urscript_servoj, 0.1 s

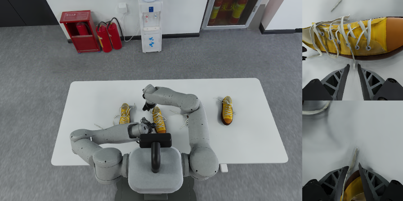R joints -1 -87 -35 -60 124 53 -14, 481 32 39, 5 8 -100, 67 -74 -2, 25. L joints 44 -42 -1 -121 -44 54 19, 340 22 40, 44 -31 -84, -88 -32 -35, 20. Camera -129 1 1268, 49 2 -87, -1 -100 -2
servoj([-0.0246, -1.5262, -0.6066, -1.0459, 2.1614, 0.9306, -0.2378]) # right
rq_move(177) # right
servoj([0.7708, -0.7414, -0.0123, -2.1195, -0.7710, 0.9509, 0.3300]) # left
rq_move(192) # left

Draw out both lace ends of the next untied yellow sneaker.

servoj([-0.0439, -1.5668, -0.6687, -0.9897, 2.1517, 0.9024, -0.1886]) # right
rq_move(180) # right
servoj([0.7164, -0.7839, 0.0682, -2.0559, -0.8127, 0.8995, 0.3613]) # left
rq_move(193) # left
